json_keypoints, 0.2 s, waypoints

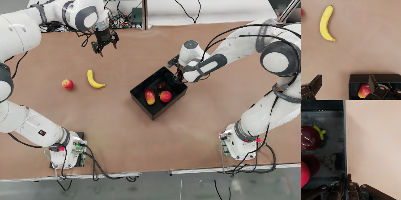R 372 -212 86, 0 0 -100, 63 -77 0, 4. L 428 224 342, -1 0 -100, 62 -78 -1, 84. Camera -249 9 1076, 44 -1 -90, -4 -100 -1
{"right": {"points": [371.8, -211.2, 205.6, 364.0, -202.2, 85.5, 379.4, -221.0, 85.6]}, "left": {"points": [429.2, 224.4, 462.0, 460.4, 183.7, 341.6, 395.2, 265.3, 342.4]}}

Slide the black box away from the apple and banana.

{"right": {"points": [371.0, -212.2, 211.4, 364.2, -205.3, 91.4, 377.0, -220.8, 91.5]}, "left": {"points": [429.0, 224.1, 462.0, 460.2, 183.4, 341.6, 395.1, 265.0, 342.4]}}
